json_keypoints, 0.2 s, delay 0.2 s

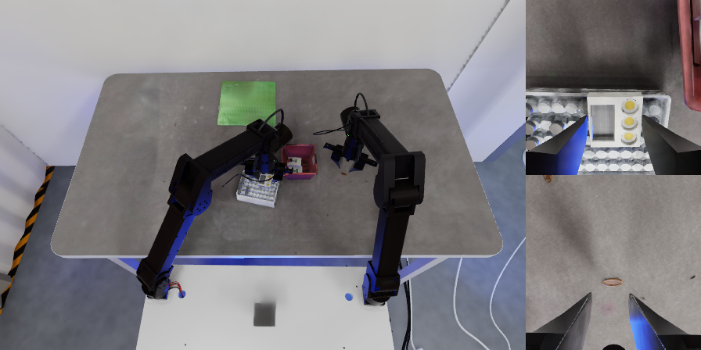R 395 -257 41, -1 -1 -100, -43 -90 1, 31. L 346 9 42, 0 0 -100, -19 -98 0, 45. Camera -158 -19 968, 49 3 -87, 3 -100 -2
{"right": {"points": [395.5, -256.1, 161.3, 405.4, -233.9, 41.1, 383.6, -279.9, 41.6]}, "left": {"points": [345.8, 8.5, 162.0, 339.3, -22.8, 41.9, 351.9, 40.6, 42.1]}}

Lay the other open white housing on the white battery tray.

{"right": {"points": [395.5, -256.2, 161.3, 405.4, -234.0, 41.1, 383.7, -279.9, 41.5]}, "left": {"points": [345.7, 8.7, 159.1, 336.7, -28.5, 39.1, 352.2, 46.7, 39.2]}}
